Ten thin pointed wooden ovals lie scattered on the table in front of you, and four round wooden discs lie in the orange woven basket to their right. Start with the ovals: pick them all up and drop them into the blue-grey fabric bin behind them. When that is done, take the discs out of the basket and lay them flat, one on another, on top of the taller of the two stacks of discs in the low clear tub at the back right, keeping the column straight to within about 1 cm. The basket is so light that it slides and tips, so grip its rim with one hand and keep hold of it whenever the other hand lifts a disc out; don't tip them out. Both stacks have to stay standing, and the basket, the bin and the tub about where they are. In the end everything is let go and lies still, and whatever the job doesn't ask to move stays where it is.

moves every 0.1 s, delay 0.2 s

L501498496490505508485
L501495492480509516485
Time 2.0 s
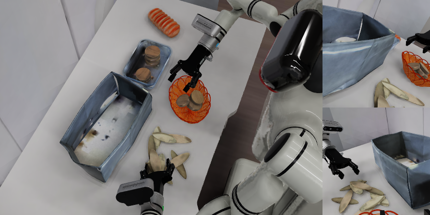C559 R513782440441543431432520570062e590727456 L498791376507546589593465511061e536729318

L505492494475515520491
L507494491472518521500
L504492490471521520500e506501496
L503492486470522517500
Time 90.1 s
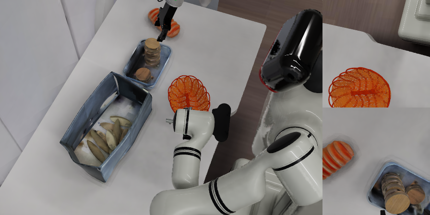C559 R498768483468595496511500401061e577695483 L521782404505588547490547412026e511710313

done
